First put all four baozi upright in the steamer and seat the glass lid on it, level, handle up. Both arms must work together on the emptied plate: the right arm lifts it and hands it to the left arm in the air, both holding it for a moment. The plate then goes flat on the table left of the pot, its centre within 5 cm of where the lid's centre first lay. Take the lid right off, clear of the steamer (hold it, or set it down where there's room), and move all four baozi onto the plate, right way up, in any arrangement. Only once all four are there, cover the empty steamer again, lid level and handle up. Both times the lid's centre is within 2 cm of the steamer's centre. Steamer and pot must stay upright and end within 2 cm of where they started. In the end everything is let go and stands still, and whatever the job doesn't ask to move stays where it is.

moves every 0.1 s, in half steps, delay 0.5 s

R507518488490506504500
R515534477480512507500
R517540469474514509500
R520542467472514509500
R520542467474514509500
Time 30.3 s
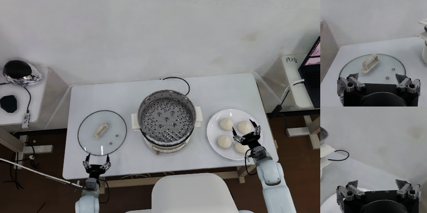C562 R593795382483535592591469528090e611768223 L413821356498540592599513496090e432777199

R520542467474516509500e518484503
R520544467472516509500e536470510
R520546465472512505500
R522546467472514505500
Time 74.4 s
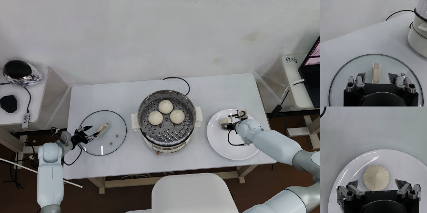C562 R588832396495587549599500510089e631716296 L404826391547561563580500440057e388770256

R495554520
R495552518
R495548516
R496528510500500500493
R498510502498500500493
R500500500500500500486
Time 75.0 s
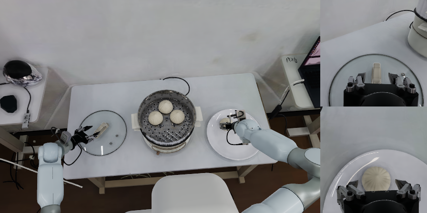C562 R588838399495586550599500510089e628719300 L404826391547561563580500440057e388770256

R500500500500500500486
R500500500500500500486
R500500500500500500486
R500500500500500500486
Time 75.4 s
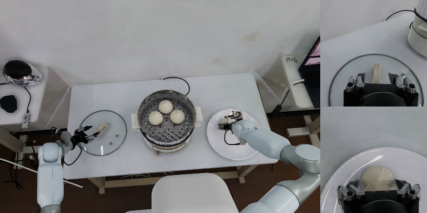C562 R588846402495587550599500511086e624723304 L404826391547561563580500440057e388770256

R500500500500500500486
R500500500500500500493
R500500500500500500493
R500484500500500500493
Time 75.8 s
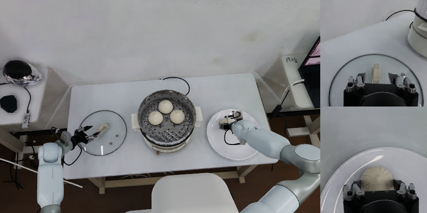C562 R588846402495586550599499511072e624723304 L404826391547561563580500440057e388770256

R500466500
R502442502
R504428504e523480469
R504434506e521484471
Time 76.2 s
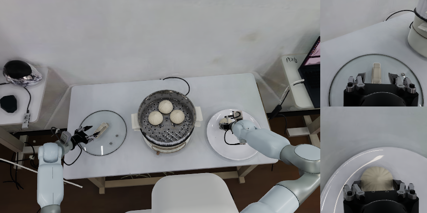C562 R588846402495586550599499511071e625722304 L404826391547561563580500440057e388770256

R504446506
R504472502
R502488504
R504498502
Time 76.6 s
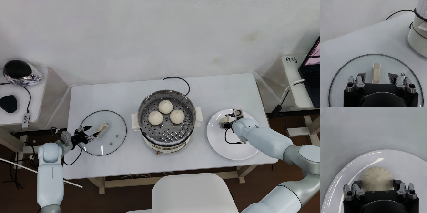C562 R587839401495587549599499511071e626720302 L404826391547561563580500440057e388770256

hold
hold
R490472498
R476448495
